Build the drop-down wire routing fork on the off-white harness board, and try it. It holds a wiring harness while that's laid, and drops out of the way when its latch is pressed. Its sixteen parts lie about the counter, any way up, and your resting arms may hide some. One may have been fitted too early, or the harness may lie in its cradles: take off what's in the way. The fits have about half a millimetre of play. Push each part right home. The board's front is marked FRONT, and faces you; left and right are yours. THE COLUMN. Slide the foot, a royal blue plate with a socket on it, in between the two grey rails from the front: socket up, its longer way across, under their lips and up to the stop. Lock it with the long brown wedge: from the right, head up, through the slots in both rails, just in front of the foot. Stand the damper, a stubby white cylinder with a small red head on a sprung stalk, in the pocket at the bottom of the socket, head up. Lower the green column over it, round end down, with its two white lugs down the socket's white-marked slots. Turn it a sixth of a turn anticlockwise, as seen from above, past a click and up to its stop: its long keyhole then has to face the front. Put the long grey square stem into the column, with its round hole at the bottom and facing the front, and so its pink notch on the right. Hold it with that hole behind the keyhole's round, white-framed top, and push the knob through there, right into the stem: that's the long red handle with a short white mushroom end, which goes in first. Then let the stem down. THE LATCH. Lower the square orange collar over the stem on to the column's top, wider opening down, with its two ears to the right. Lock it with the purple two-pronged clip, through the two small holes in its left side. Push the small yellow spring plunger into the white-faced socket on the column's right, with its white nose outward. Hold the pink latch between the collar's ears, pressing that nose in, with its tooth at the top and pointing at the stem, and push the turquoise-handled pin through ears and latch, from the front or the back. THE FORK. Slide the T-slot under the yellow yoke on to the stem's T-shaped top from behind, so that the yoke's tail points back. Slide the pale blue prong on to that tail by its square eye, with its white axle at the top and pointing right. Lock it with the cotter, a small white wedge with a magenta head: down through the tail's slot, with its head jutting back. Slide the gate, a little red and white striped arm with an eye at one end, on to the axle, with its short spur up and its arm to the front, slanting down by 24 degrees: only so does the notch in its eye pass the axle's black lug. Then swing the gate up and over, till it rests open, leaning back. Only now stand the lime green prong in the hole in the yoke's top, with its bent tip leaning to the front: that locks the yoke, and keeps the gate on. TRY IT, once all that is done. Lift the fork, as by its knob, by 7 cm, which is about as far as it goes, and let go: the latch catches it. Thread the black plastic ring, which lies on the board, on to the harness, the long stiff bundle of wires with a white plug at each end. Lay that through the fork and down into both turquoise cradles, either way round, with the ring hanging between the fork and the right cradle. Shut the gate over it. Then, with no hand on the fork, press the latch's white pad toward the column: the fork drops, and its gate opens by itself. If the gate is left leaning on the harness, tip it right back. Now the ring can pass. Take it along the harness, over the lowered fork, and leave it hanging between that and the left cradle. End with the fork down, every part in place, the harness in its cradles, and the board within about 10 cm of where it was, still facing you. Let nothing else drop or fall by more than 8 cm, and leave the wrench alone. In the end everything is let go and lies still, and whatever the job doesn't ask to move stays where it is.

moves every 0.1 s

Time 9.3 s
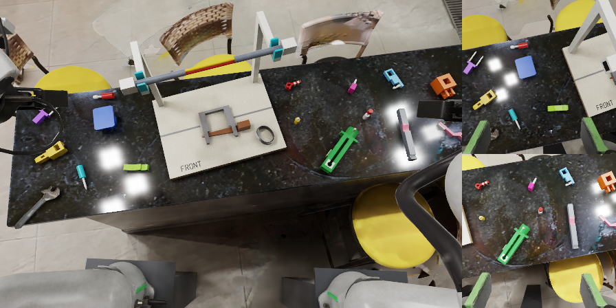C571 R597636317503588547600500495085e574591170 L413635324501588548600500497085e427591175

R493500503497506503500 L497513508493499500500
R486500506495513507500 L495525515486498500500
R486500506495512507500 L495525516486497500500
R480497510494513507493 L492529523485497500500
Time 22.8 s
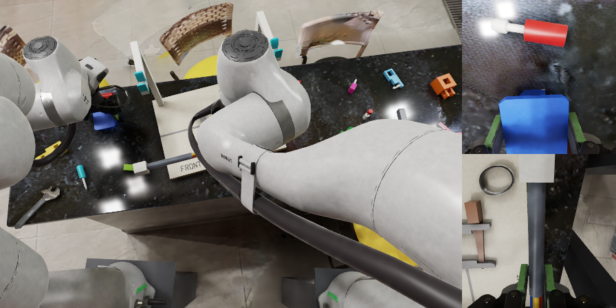C571 R507689320501600495526494403015e565567237 L404727356500600500598500521061e421577278

R510533486504504501490
R510536487504505502490
R511542486504505502490
R509535489504504502490
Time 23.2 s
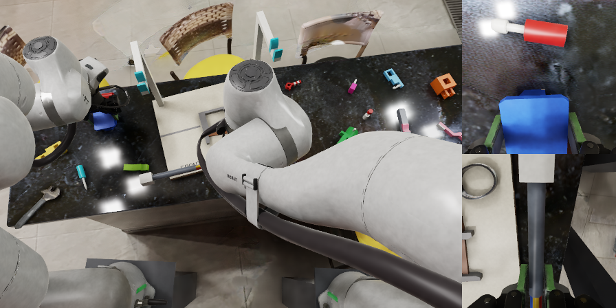C571 R508700315500600495524496403015e565567239 L404727356500600500598500521061e421577278

R511536491504504501490
R513538495504504501490
R515544496504504501490
R513536497504504501490
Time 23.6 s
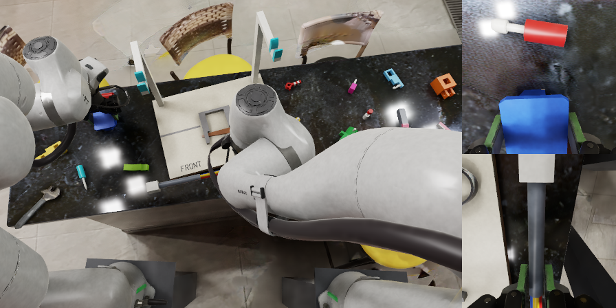C571 R510711312499600497522497403015e566568246 L404727356500600500598500521061e421577278

R511536499503503501490
R509532502503503501490
R508530504503503501490
R506526503502503502490
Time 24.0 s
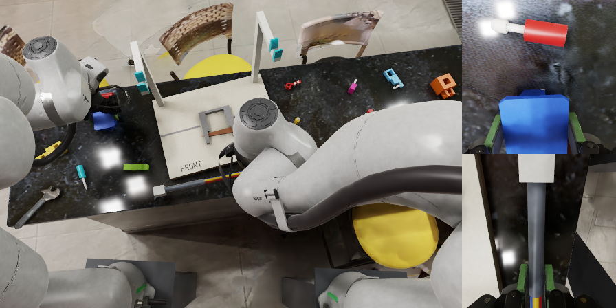C571 R512721312499600497521498402015e568571257 L404727356500600500598500521061e421577278

R504522502502502502490
R502517502502502502490
R501513503503502501490
R500509504503502501490
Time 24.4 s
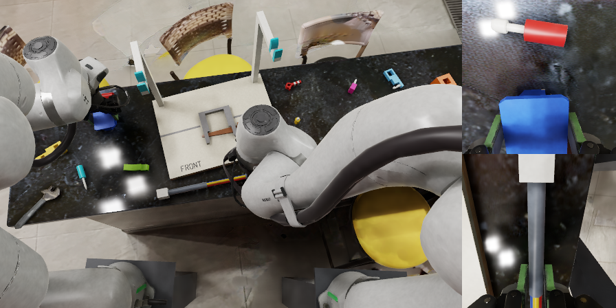C571 R513727311499600496521497402015e569574264 L404727356500600500598500521061e421577278

R500507505503502501490
R500506506503502501490
R501506506503501501490
R501507506503501502490
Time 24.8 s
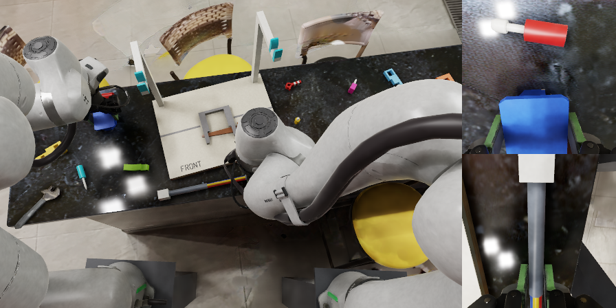C571 R513730311499600496521497402015e568575266 L404727356500600500598500521061e421577278

R500504505503502502490
R500502505503502502490
R500500505503502501490
R500500504503502501490
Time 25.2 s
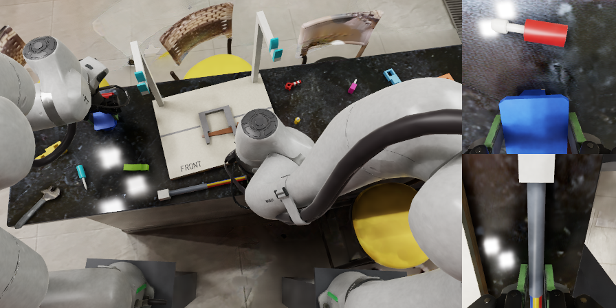C571 R513730311499600497521497402015e568576267 L404727356500600500598500521061e421577278

R501500504503502501490
R501500504502502502490
R502500503
R502500502
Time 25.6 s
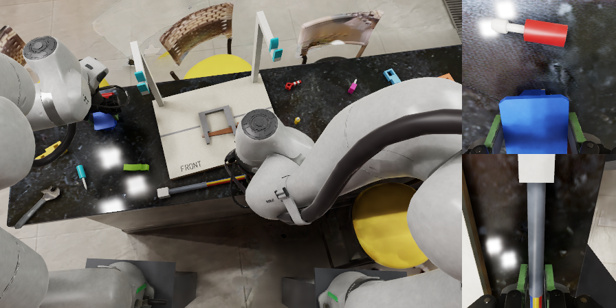C571 R513730312499600498520498402015e568576267 L404727356500600500598500521061e421577278

R502500501
R502500500
R502500498
R502500498
R502500498
R502500498
R502500498
R502500498
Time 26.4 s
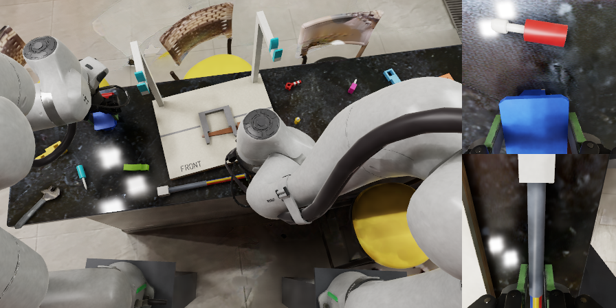C571 R512730312498600498519499402015e568576268 L404727356500600500598500521061e421577277

R502500498501500500514 L500485500
R502500498501500500513 L500471500
R502500498501500500513 L500456502
R502500498500499499505 L498445504
